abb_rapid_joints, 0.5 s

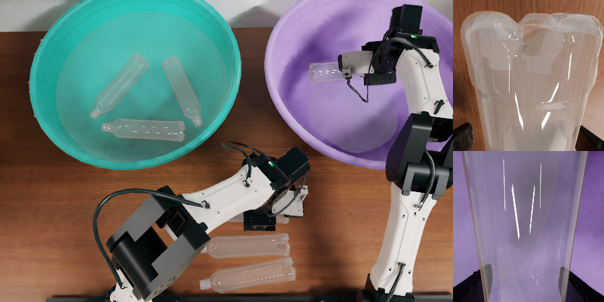R joints -9 144 127 -48 -7 -103, 585 -320 57, 44 5 -90, 90 8 44, 49. L joints -51 113 73 -51 0 39, 220 -23 25, 0 1 -100, -100 1 0, 70. Camera 19 34 900, 37 1 -93, -1 -100 -2
T_ROB_R: MoveAbsJ [-9.4,143.9,126.6,-47.8,-6.9,-102.9], vmax, fine, tool0;
T_ROB_R: g_MoveTo 49.2;
T_ROB_L: MoveAbsJ [-50.9,112.9,73.4,-51.2,-0.4,39.2], vmax, fine, tool0;
T_ROB_L: g_MoveTo 69.9;

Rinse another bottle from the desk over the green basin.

T_ROB_R: MoveAbsJ [-8.7,146.4,127.1,-48.2,-6.8,-102.2], vmax, fine, tool0;
T_ROB_R: g_MoveTo 6.7;
T_ROB_L: MoveAbsJ [-51.0,113.3,73.4,-51.2,-0.6,39.1], vmax, fine, tool0;
T_ROB_L: g_MoveTo 70.9;
